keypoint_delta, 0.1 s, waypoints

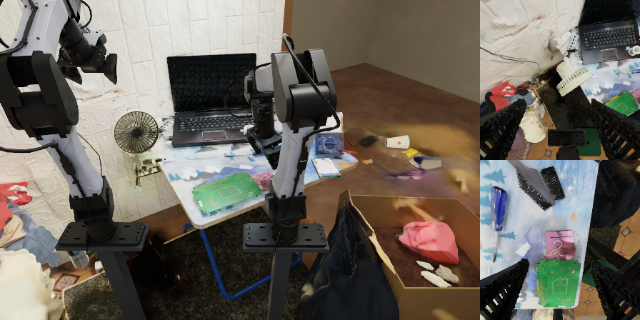R 80 535 752, 12 99 5, 48 -1 -88, 93. L -385 308 797, 0 88 47, 100 0 -1, 94. Camera 625, 0 59 81, 100 0 0

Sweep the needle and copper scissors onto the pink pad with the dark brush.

R501496496497500505501500497 L500500500
